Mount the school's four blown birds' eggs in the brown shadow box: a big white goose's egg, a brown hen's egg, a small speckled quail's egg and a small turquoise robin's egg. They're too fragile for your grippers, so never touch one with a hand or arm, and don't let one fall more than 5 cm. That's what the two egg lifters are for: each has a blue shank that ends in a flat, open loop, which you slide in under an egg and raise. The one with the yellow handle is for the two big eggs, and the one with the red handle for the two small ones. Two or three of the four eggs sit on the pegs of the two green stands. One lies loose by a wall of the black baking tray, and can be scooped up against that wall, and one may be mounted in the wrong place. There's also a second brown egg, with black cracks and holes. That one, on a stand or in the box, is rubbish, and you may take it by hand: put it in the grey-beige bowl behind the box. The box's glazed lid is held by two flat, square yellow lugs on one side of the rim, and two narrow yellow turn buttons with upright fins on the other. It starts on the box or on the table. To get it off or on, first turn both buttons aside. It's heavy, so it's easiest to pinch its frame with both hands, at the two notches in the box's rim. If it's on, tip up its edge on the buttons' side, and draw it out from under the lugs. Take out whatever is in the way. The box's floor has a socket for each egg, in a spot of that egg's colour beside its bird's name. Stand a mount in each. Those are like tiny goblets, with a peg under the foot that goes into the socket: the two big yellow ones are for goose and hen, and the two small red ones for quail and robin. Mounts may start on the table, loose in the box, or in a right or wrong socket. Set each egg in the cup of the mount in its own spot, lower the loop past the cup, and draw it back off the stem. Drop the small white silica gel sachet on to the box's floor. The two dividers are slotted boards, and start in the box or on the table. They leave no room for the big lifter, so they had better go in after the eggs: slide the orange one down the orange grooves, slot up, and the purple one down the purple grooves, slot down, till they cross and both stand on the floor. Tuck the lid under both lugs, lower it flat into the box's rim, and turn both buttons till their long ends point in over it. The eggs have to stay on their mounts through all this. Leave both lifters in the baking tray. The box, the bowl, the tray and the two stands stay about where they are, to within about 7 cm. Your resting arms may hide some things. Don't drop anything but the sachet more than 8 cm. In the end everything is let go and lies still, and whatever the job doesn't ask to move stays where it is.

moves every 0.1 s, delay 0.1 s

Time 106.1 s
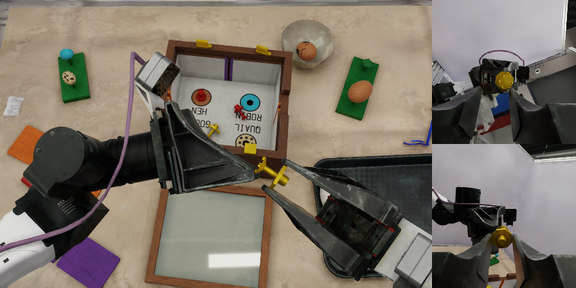C567 R517609287421446529554461574030 L510614293597478512483407466040

R496505499 L503488500503500499500
R495505499499498498490 L503489500503500499500
R496505499 L503489500503500499500
R496505499 L503489500503500499500
R495506499499498498490 L502490500
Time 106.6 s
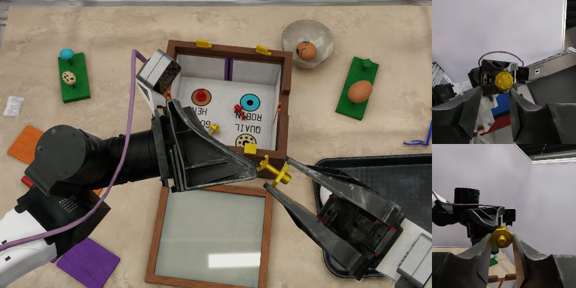C567 R517608287422445529555461574030 L511613293597477512482408466040

R494508500498498497490 L501494500
R494509500498498497490 L500496501
R494509500498498496490 L500497501
R494509500498498496490 L500497501
